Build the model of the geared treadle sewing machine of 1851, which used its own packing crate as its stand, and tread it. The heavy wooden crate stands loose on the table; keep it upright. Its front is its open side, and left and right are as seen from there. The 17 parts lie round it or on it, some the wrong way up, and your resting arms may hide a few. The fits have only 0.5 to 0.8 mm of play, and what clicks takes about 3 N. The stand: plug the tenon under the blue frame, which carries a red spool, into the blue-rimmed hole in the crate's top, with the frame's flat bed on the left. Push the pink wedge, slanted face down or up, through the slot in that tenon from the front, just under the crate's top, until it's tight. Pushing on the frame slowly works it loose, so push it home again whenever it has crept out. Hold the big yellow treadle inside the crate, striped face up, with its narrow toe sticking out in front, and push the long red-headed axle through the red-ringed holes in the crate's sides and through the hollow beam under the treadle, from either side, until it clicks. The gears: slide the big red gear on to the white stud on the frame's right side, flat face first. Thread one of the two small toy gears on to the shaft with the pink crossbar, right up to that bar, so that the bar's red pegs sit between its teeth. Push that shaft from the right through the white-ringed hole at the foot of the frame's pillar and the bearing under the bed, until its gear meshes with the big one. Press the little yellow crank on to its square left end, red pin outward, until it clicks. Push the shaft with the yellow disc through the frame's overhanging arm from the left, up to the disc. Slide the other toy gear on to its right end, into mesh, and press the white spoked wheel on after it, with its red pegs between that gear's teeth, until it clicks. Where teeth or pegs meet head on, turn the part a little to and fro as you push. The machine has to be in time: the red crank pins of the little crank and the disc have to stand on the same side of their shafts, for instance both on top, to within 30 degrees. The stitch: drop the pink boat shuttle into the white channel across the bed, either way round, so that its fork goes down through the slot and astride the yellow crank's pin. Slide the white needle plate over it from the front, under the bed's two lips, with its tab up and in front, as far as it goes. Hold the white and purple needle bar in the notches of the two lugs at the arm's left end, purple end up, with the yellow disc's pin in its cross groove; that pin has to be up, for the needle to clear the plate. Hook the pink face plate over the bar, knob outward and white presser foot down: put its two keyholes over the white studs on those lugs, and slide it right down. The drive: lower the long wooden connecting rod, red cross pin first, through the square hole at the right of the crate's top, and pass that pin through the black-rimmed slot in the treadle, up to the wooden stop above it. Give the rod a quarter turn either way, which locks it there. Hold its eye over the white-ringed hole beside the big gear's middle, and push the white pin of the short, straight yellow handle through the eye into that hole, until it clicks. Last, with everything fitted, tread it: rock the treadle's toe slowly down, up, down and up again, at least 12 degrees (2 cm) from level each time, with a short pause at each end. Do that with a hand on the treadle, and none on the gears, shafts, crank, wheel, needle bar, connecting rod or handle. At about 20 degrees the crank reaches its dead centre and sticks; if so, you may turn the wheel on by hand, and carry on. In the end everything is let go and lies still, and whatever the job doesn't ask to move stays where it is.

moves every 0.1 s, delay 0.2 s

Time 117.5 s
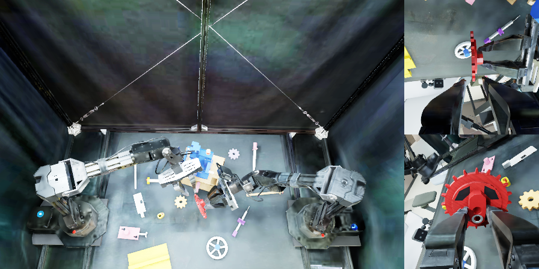C563 R509771313411527463483556581022 L499753320538586465590474536020

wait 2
R503482489494508503490
R506463478487516506490
R512456472475520507490
R516460474466522506490
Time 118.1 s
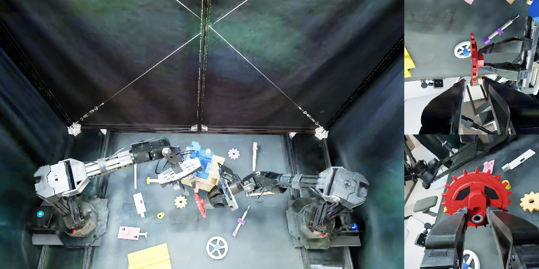C563 R509766312408523467487559579022 L499753320539586466590474536020

R521476499462524505490
R525488518462524504490
R527506550466525503490
R529517568471526503490
